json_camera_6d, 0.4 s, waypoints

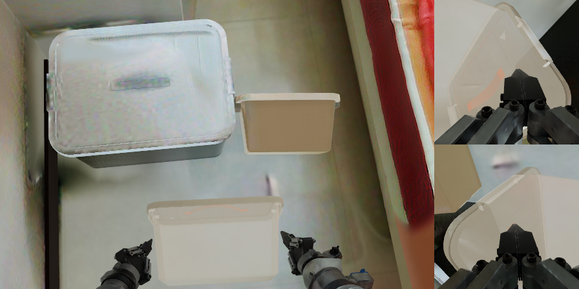R 159 214 1132, -31 -32 89, -13 95 30, 0. L -161 232 1126, 24 -35 90, -62 -77 -14, 0. Camera 1337, 0 -28 -96
{"right": {"position": [0.159, 0.214, 1.132], "rotation": [0.943, 0.025, 0.333, -0.131, 0.945, 0.298], "gripper": 0.000}, "left": {"position": [-0.161, 0.232, 1.126], "rotation": [-0.744, 0.533, 0.402, -0.625, -0.768, -0.139], "gripper": 0.000}}

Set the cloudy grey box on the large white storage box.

{"right": {"position": [0.143, 0.227, 1.146], "rotation": [0.928, 0.011, 0.373, -0.124, 0.951, 0.281], "gripper": 0.000}, "left": {"position": [-0.140, 0.247, 1.139], "rotation": [-0.709, 0.548, 0.445, -0.645, -0.759, -0.093], "gripper": 0.000}}
